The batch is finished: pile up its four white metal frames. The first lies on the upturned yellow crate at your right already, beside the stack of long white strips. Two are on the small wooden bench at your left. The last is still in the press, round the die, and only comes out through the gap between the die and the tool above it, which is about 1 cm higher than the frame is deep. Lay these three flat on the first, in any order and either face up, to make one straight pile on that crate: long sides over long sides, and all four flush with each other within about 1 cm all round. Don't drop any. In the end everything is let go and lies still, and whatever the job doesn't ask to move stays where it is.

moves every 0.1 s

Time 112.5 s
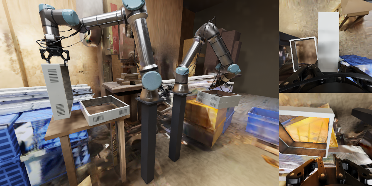C515 R712570562475572565407502463040 L373506425500600500412500453072

R501483499 L500490500
R500490499 L500492500
R500495499 L500494500
R500497499 L500495500
R500498499 L500496499
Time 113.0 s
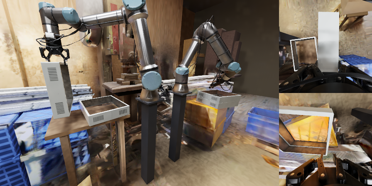C515 R712567562475572565407502463040 L373504425500600500412500453072

L500498499
hold
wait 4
R495497503 L504500506501501497490
R489494504499500499500 L508499511502501495490
R474486509497499499500 L519497525505502490490
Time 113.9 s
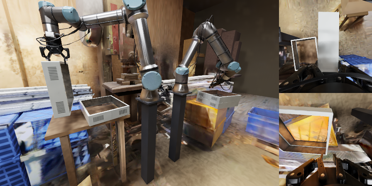C515 R711565562476572565407502463040 L374503425501600501412501453072

R461479513495499498500 L528495538508503485490
R443468518492498497505 L542494556511505477490
R428460522490498496505 L553493570514506472490
R415453525489497496505 L562496583515507467490
R406449527488497496506 L568499590516508464490
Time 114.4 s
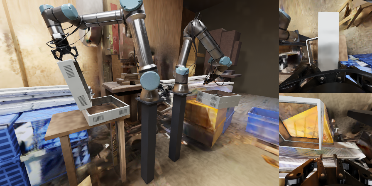C515 R694555567477578559408502461045 L387501442524596512413527459072

R400447527487497496500 L571505595516509462490
R398446527487497496500 L573510596515509462490
R396447525487497495500 L573515597514509462490
R395447524487496495500 L573519596513508462490
R393448521487497495500 L573523596512507462490
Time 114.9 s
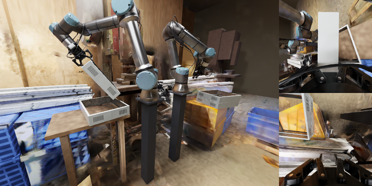C515 R664538576479586547409501458046 L408504471560577522427564474072

R392448518487497495500 L573526595512507463490
R391449515487498495500 L573528594511506463490
R390450511487498495500 L573529594511506464490
R389452507488499495500 L573530593510505464490
R389452503488500495500 L573531593509505464490
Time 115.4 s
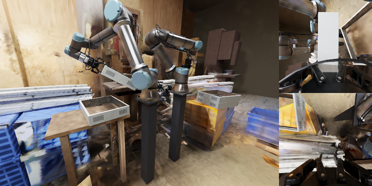C515 R632523581482592534410499455046 L430512499585546524455589488072

R388454498488501495500 L572531591508505464490
R388455493488502495500 L571531589507505465490
R388457487488503495500 L564528580506505468490
R388459482489504495500 L558525572505505472490
R388461476489505496500 L545520556504504478490
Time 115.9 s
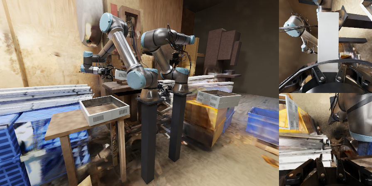C515 R598510579487597522410498457046 L450521525597513522487599498072

R388463472489506496500 L535516543503503483490
R389467466490507496500 L523511527501502489490
R390469462490508496500 L514507517501501493490
R391473456490509496500 L508504509500501496490
R391475452490510497500 L504502504
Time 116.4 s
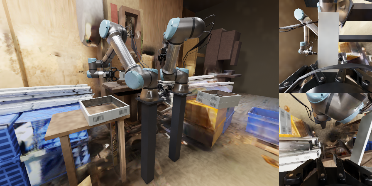C515 R565500570492599511407496464046 L456524533598501520499600500072

R393479447491511497500 L502501502
R395482442491511497500 L501501501
R403488443491511498500
R411493445492510498500
R428509455494509498500
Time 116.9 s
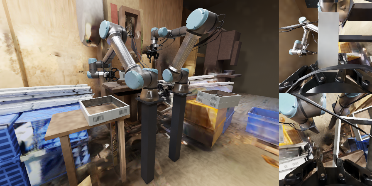C515 R534495554495600503403496475046 L457524533598500519500600500072

R443523464495507499500
R461530476497505499500
R475532485498503499500
R486525491
R493517495
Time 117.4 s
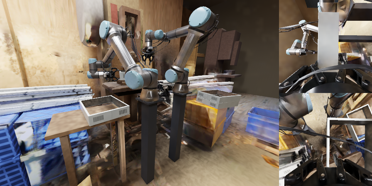C515 R523502547496600500402496480046 L457524533598500519500600499072

R497510498
R498506499
R499503500
R499502500
hold
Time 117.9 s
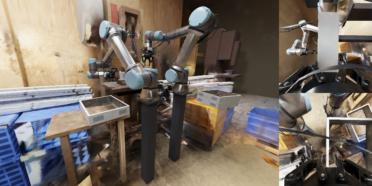C515 R522504546496600499402496481046 L457524533598500519500600499072

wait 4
R500504500
R500509500
R499521500
R498531500501499501500
R497537499
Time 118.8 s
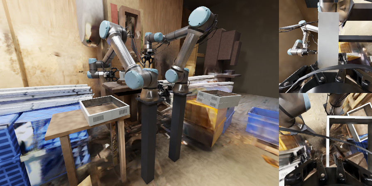C515 R522508547496600499402496480046 L457524533598501519500600500072

R497540499
R498540499
R498538500
R499533500
R499529500
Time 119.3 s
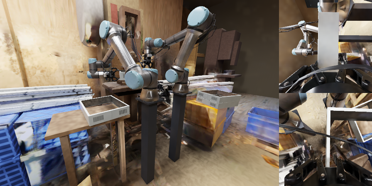C515 R521520546496600500402496480046 L457524533598501519500600500072

R499520500500500500460
R499513500500500500460
R500507500500500500460
R500503500
R500501500500500500466
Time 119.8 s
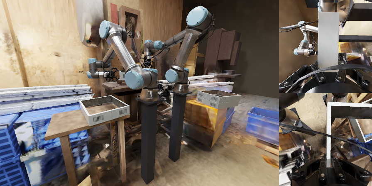C515 R521524547496600500402496480017 L457524533598500519500600500072

R500500500500500500480
R499500499499500500487
R499499499499500500487
R499499499499500500487 L500500500500500500515
L500500500500500500515
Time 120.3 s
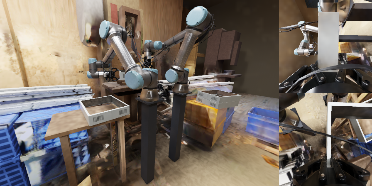C515 R521524546496600500402496480013 L457524533598500519500600500072

L500500500500500500515
L500500500500500500515
L500500500500500500513
hold
L493500499
L487500498
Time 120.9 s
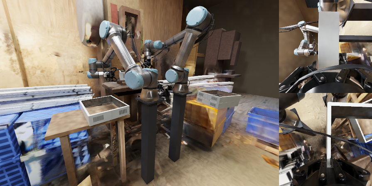C515 R521524546496600499402496480013 L457524533598500519500600499087

L470500494
L455501491
R504500506501499500490 L444504482499499504500
R508500511501498500490 L438506474498498507500
R518500525501495500490 L441513454496495518460
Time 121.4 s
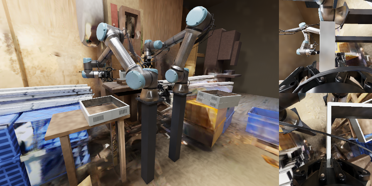C515 R521524547496600500402496479013 L444524529598503520497600499087

R527500537500492500490 L445520438493492527460
R540500555500489500490 L449526420490489536460
R550500569500485500490 L451529408488487543490
R559499581500483500490 L451532400485486547473
R565499588500481500490 L450533396483485549487
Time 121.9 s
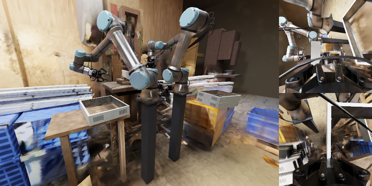C515 R533523564496600500406496467013 L429532506588540527462592488047

R569498593500481500490 L450534394481485550500
R572499594500480500490 L449533392480484550500
R574499594500480500490 L449533391478484549500
R575499594500480500490 L449532391477484548500
R577499593501480500490 L449531391475485547500
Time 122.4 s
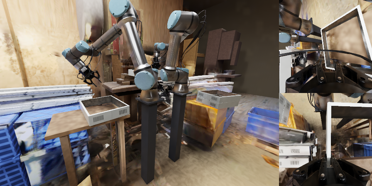C515 R554523593496600499414496449013 L414542474551582525426557463047

R579499592501480500490 L449530391474485547500
R583500589501480500490 L453528398475486543500
R586500587500479500490 L457527406476487539500
R590500582500478500490 L466532426481489530500
R593500578500477499490 L475539444486492522500
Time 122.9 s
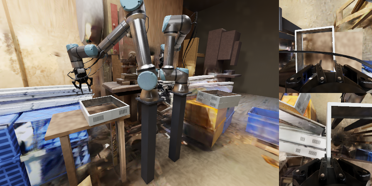C515 R579522619496600499427496431013 L400552445510599506418511444047

R598501571500475499490 L484538464491494514500
R603501564500474500490 L491537479495497508500
R608502554500472500490 L496528489497498504500
R612502546500471500490 L498519495
R615503534501470500490 L499511497
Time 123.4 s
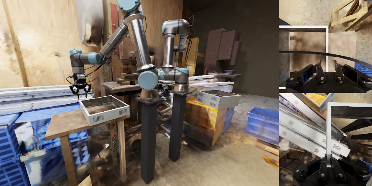C515 R609522638497600498449497414013 L397561439500600500419500441047

R618503525501469500490 L500506498
R620504513500469500490 L500503499
R621505504500469500490
R621507494500470500490
R620508487500471500490
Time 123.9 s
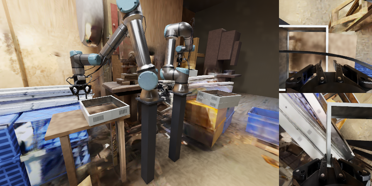C515 R645523643497600498479498402013 L397562438500600500420500441047

R619509480500472500490
R619510475500473500490
R618512470500475500490
R617513466500476500490
R616514463500479500490
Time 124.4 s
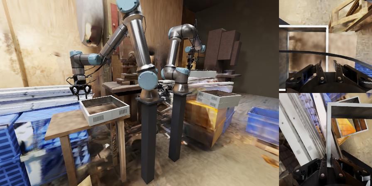C515 R677525637497600498504498400013 L397562438500600500420500441047

R615515461500480500490
R614516459500483500490
R613518457500484500490
R611522457500486500490
R608527457500488500490
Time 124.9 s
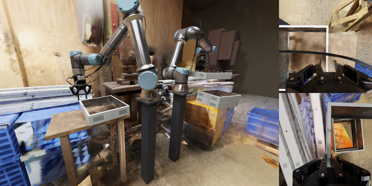C515 R714530624498600498524499403014 L397562438500600500420500441047

R597541460500490500490
R586555464499491500490
R565570472499493500490
R547581480499495500490
R529583487
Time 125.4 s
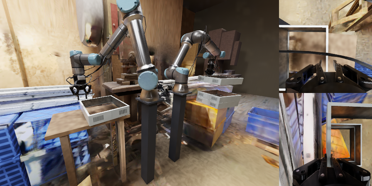C515 R738546615498600498533499405014 L397562438500600500420500441047

R516582492
R507569495
R503556496
R501538497
R500524498
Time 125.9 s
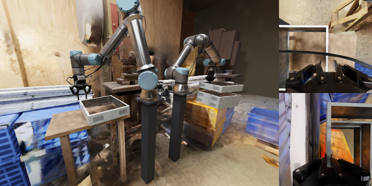C515 R741565613498600498534498406014 L397562438500600500420500441047

R499514498
R499508498
R499504498
hold
hold
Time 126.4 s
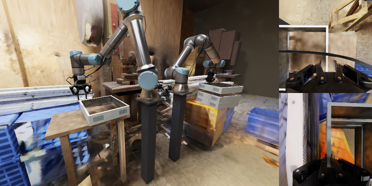C515 R740568613498600497534498406014 L397562438500600500420500441047

hold
R500498500
R500498501
R500498501
R500498501
R501498501
R501498501
R501498501
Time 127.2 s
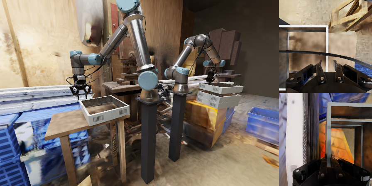C515 R740568613498600497534498406014 L397562438500600500420500441047

hold
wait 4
R499504500 L500506500
R499507500 L500512500
R499513500 L500526500
R498520499 L501539501
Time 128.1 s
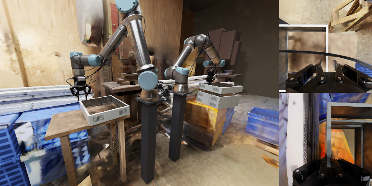C515 R741568613498600497534498406014 L397565438500600500420500441047

R498524499 L501546501
R498525499500501501490 L501549501
R498523499 L501547501
R498520499 L500545500
R498517499 L500539500
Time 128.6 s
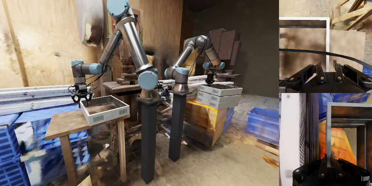C515 R740574613498600497533498406014 L397578438500600500420500441047

R499514499 L500534500
R499511499 L500524500
R499508499 L500515500
R499505499499500500527 L500508500501500500460
R499504499499500500527 L500504500501500500460
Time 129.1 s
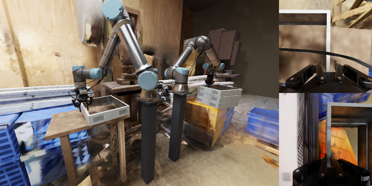C515 R740576613498600497533498406014 L397585438500600500420500441047

R499503499499500500527 L500502500501500500460
R499503499499500500527
R499503499500500500519 L500500500500500500468
R499502500500500500505 L500500500500500500481
R500496500 L500500500500500500487
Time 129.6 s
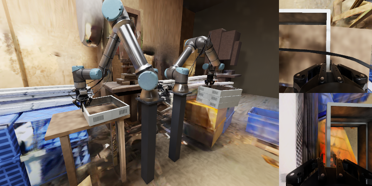C515 R740577613498600497533498406040 L397586438500600501420500441013

R500490500 L500500500500500500487
R501476500 L500493500501500499487
R501464500 L500486500502500497490
R503448501 L500470500502500497490
R503438501 L499455501502500497490
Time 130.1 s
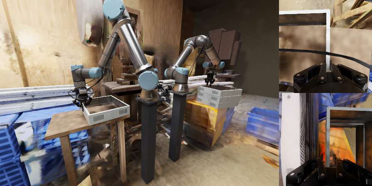C515 R740570613497600497533498406040 L398583438502600502420503441013

R504434500 L499453501
R504434500 L499455501
R503444499 L499467500
R503454499 L499478500
R502468499 L499486500
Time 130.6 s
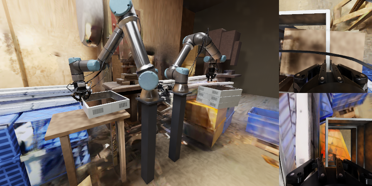C515 R741554613497600497533498406040 L398572438504600503420505441013

R502478500 L498492500
R501486500 L498495501
R501491500 L498496501
R501493500 L499498501
R501495500
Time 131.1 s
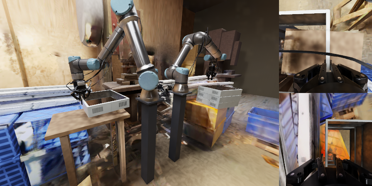C515 R741551613497600497533498406040 L397570438504600503420505441013

R501496500
R501497500
hold
hold
hold
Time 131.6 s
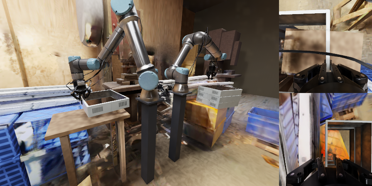C515 R741549613498600497533498406040 L397570439503600503420504441013

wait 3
R494499500 L501498505500502500490
R488497499500501500500 L501494511500505500490
R472493498500503500500 L502485526500510500490
R459488497500504500500 L502476540500515500490
R438482496500506500500 L505465560500522500490
R422477494500508500500 L508456575500526500490
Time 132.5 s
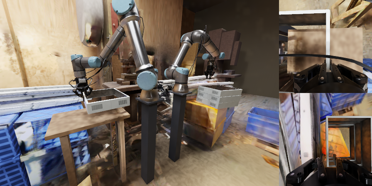C515 R732547612498600497530498405040 L398566448504600502413505450013

R408472493500509500505 L514449588500529500490
R399470492500510500505 L520446596500530500490
R393468491500510500505 L528445600500529501490
R390467491500510499505 L535445602500528501490
R389467490500511499500 L542447601500526501490
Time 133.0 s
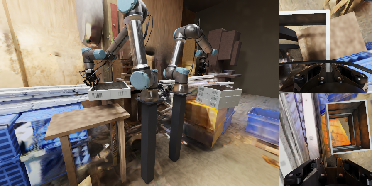C515 R702537610498600497520498402046 L405551476505600501402505478013

R388467490499511499500 L548449600500524501490
R388467490499511500500 L554451598500522500490
R388467489499511500500 L559453596500521500490
R388467489499511500500 L564456594500519500490
R388467489500511500500 L569457592500518500490
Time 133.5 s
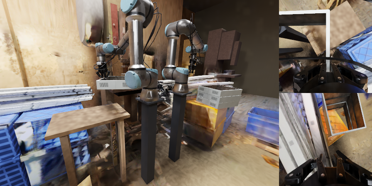C515 R669527608498600497509497400046 L421537505505600500400505501013

R388467489500511500500 L574460589500517500490
R388467489500511500500 L577461587500517500490
R388467489499511500500 L581464585500516500490
R388467489499511499500 L584465583501515500490
R388466489499511499500 L587467581501515501490
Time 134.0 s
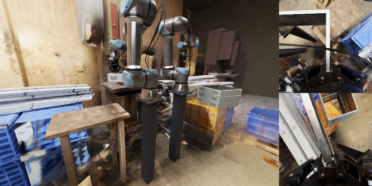C515 R639517606498600497499497400046 L442528529505600498402505517013

R388466488499511499500 L589468580501514501490
R389466488499511499500 L589470578500514500490
R389466488500511500500 L588471576500514500490
R389465488500511500500 L580474568500513500490
R389465488500511500500 L573478561500512500490
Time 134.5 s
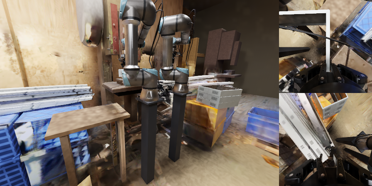C515 R602506603498600497486496401046 L470519555504600498406505533013

R389464487500512500500 L557482548500509500490
R389464487499512500500 L544486537500507500490
R389463486499512499500 L529490524500505500490
R390463486499512499500 L518494515
R391464485499512499500 L509496508
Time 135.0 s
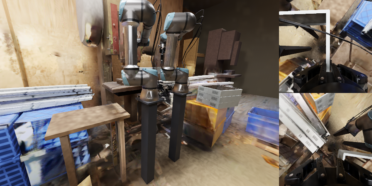C515 R569495599498600497474496404046 L482515565504600497408505539013

R393464484499512500500 L505497504
R403471484499511500500 L502498502
R412477485499510500500 L501498502
R430496487500508500500 L500498501
R445512489500506500500
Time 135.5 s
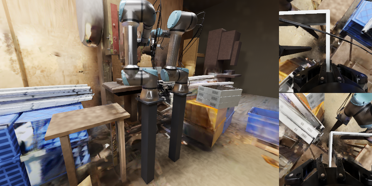C515 R541487595498600496463496407046 L483515566504600497408505540013

R463522492500504500500
R477527495
R487522496
R494516498
R497510499
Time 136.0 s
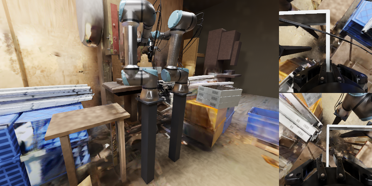C515 R534493594498600496461496408046 L483514566504600498408505540013

R498506499
R499503500
R499502500
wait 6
R500505500
R500510499
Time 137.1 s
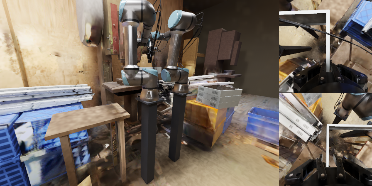C515 R533495594498600496461496408046 L483514566504600497408505540013

R500522499
R499532498
R499538498499500500500
R499541498
R499541498
